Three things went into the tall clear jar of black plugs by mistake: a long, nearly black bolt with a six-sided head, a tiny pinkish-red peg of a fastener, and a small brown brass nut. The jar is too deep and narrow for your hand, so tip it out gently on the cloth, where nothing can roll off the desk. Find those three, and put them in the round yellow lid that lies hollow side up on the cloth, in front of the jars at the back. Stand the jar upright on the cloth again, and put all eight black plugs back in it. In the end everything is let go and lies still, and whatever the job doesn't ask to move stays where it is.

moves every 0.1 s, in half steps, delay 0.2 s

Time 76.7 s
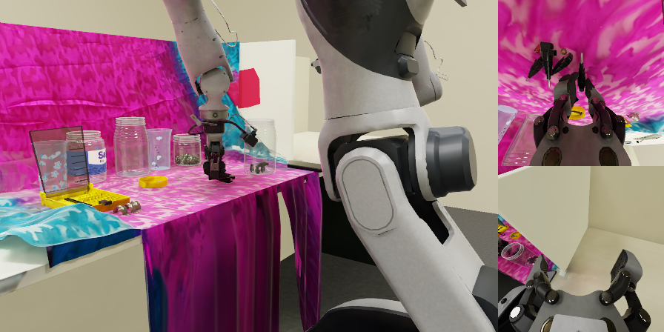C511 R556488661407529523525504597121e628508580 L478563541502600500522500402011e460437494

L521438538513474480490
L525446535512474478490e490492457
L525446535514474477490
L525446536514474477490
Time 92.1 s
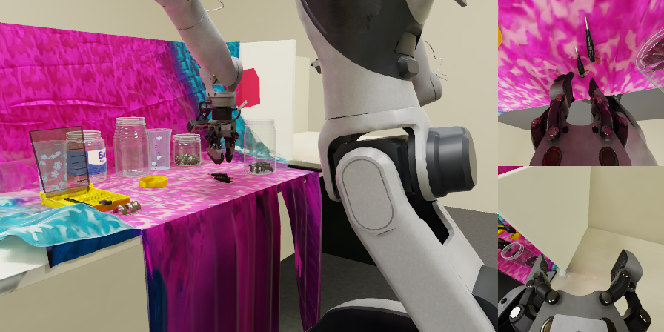C511 R556488661407529523525504597121e628508580 L481559549501600501577499564026e459445491

L496498499
L496498499
hold
hold
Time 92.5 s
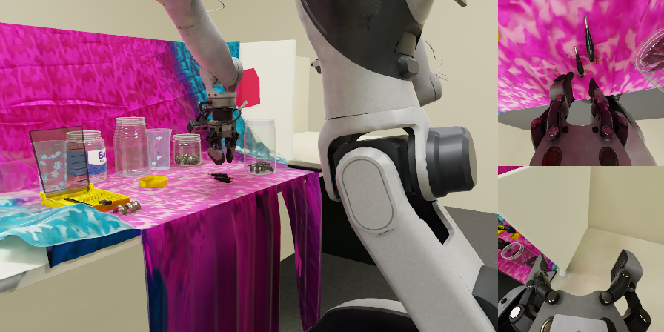C511 R556488661407529523525504597121e628508580 L480559549501600501577499564026e460444492

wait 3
L496528501500502500500
L492554502500504500500
L497564497
L501558498
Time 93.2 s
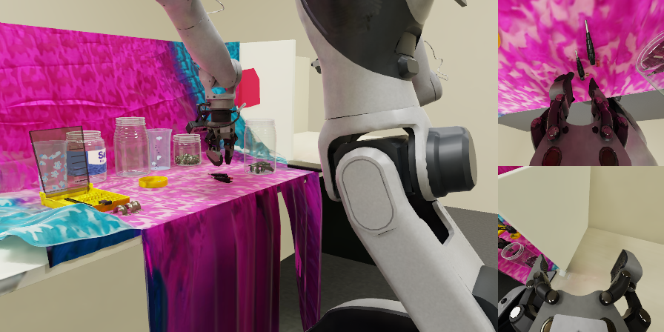C511 R556488661407529523525504597121e628508580 L479564550501600501578499563026e460446493

L503536497498500501491
L503516497498500501491
L502504499500500500489
L500502500500500500494
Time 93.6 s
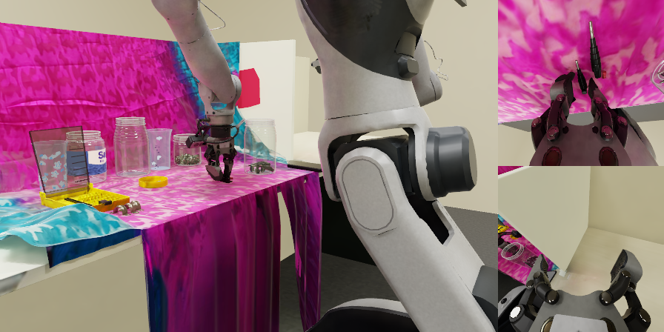C511 R556488661407529523525504597121e628508580 L479571549500600500578499563021e462451495

L502502499500500500493
Le503494510
L502502499500500500488e503494510
L501502498498500501488
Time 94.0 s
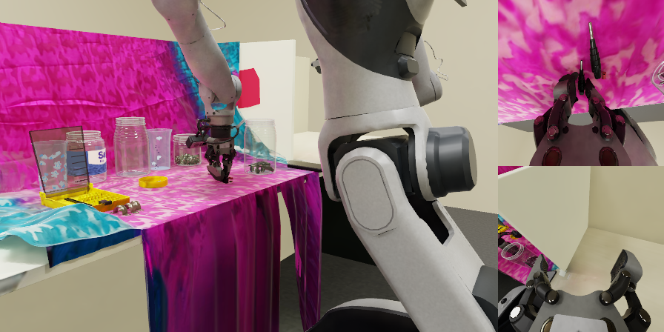C511 R556488661407529523525504597121e628508580 L479571550500600501578499563012e462451495

L501502498498500501489
hold
hold
L502476499
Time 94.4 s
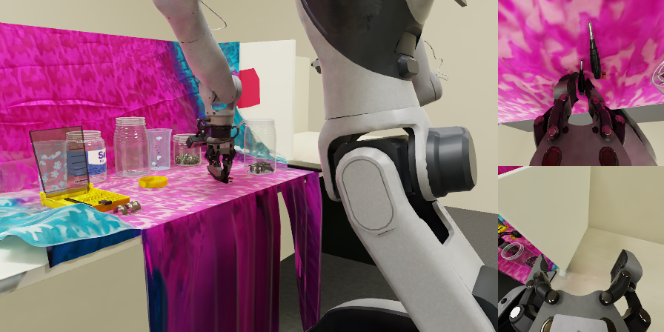C511 R556488661407529523525504597121e628508580 L479571550500600500578500563011e462450496

L502450499
L501424512511510503490
L504410522521518507490
L511420522524524510490
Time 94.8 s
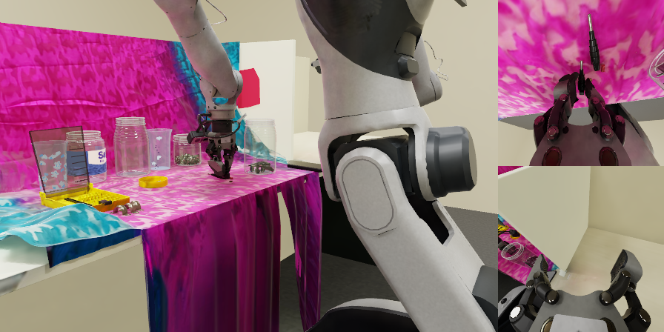C511 R556488661407529523525504597121e628508580 L480564549499600502580499561011e461445494

L511434524524526512490
L514444519524526510490
L513448517524524510490
L511448518524524510490
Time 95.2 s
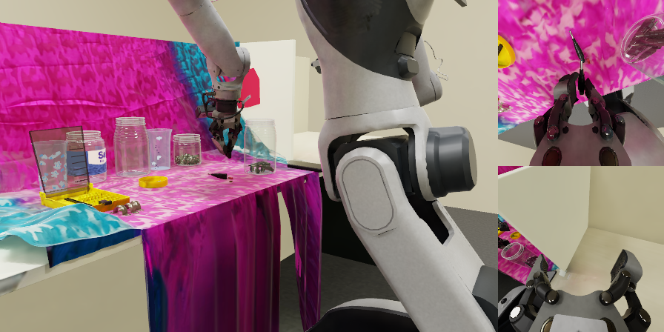C511 R556488661407529523525504597121e628508580 L483550554494598520589496545011e458436488

L514448519524526510490
L514446521524524510490
L516448520524524510490
L520446527523526508490
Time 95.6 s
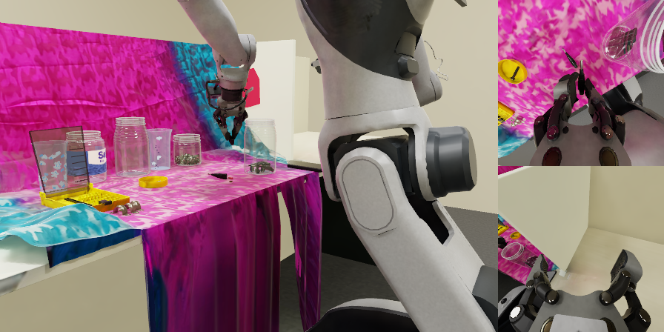C511 R556488661407529523525504597121e628508580 L486539559493592538596496527011e458430484

L526448532523526506490
L534446546524524505490
L542446552526524503490
L551442562527526500490
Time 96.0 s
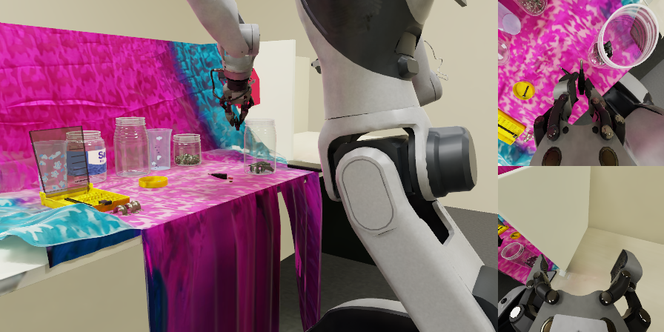C511 R556488661407529523525504597121e628508580 L492529566497584554600498508011e458425482

L552444564525526501490
L545452556521522502490
L534460546517516501490
L516476527510508499490e499504504
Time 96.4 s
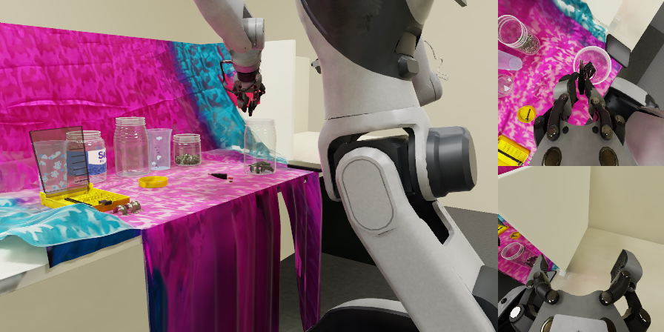C511 R556488661407529523525504597121e628508580 L501520576507575566600498492011e459424484

L503490512e497506497
hold
L499496502
L497496503
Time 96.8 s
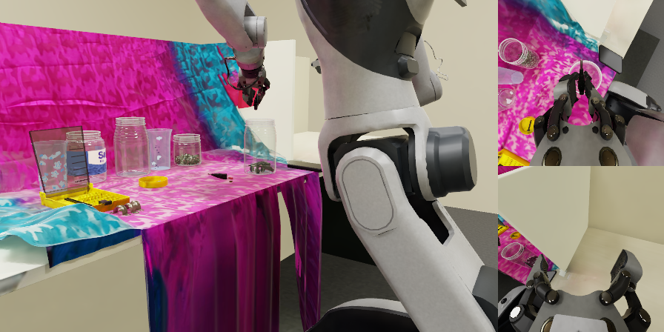C511 R556488661407529523525504597121e628508580 L505516581511571570599499486011e459424485

L497496503
L499496502
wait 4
L510508514
L521516529
L524542526
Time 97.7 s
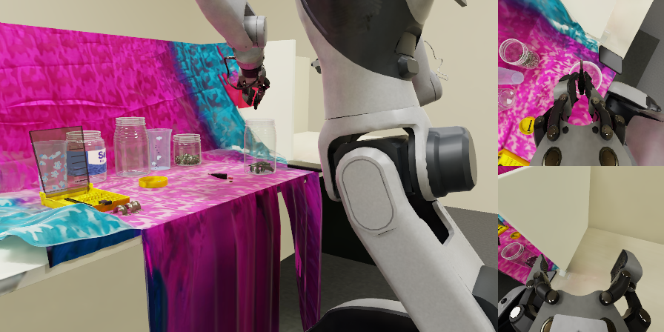C511 R556488661407529523525504597121e628508580 L505516581510571570599499486011e459425486

L520562519
L510566505
L506556498
L501532496498500501514
